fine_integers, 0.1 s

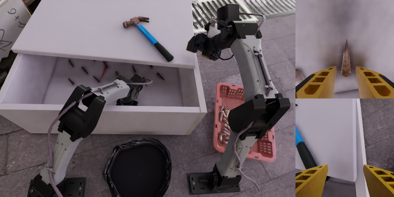R 497 -252 355, 43 25 -87, -14 -93 -33, 62. L 348 45 60, -8 -1 -100, -35 -94 4, 33. Camera 13 12 926, 43 -8 -90, -4 -100 7
49718,-25248,35541,-27589,3024,-5939,6198,34776,4538,6047,30679,-5533,-1213,3334

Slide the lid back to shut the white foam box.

49718,-25248,35541,-27599,3027,-5948,6200,35289,6281,8214,30669,-5181,-414,3376
